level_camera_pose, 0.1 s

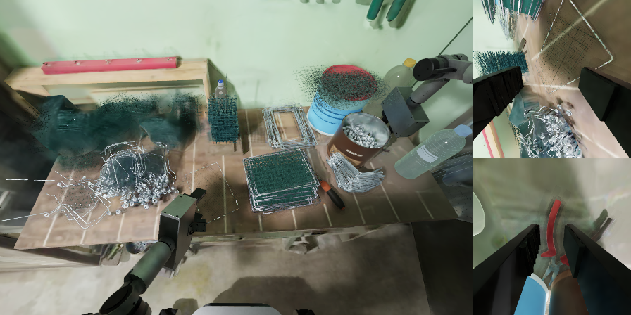R 533 603 482, 1 100 9, 3 9 -100, 30. L -111 565 192, 22 64 73, -19 77 -61, 72. Base. Head 0 58. Camera 632, 0 85 53, 100 0 0
R633651370501600509503509400030 L472641298522564573481577439072 B500500500 E500500

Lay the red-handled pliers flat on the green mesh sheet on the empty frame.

R633653371501600509502509400030 L465638287520549585489587452072
